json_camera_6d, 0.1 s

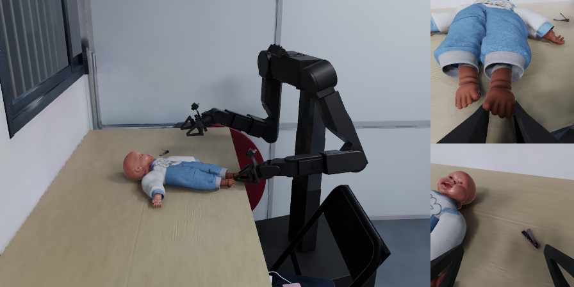R -143 -62 2085, -87 46 -18, -35 -31 88, 99. L 96 143 1833, -92 27 29, 20 -32 93, 27. Camera 794, 0 -94 -34
{"right": {"position": [-0.143, -0.062, 2.085], "rotation": [-0.349, -0.830, -0.434, -0.350, -0.314, 0.882], "gripper": 0.099}, "left": {"position": [0.096, 0.143, 1.833], "rotation": [-0.342, -0.908, -0.243, 0.199, -0.323, 0.925], "gripper": 0.027}}

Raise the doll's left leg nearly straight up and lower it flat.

{"right": {"position": [-0.143, -0.062, 2.085], "rotation": [-0.349, -0.830, -0.434, -0.350, -0.314, 0.882], "gripper": 0.099}, "left": {"position": [0.097, 0.151, 1.838], "rotation": [-0.364, -0.898, -0.247, 0.193, -0.332, 0.923], "gripper": 0.023}}
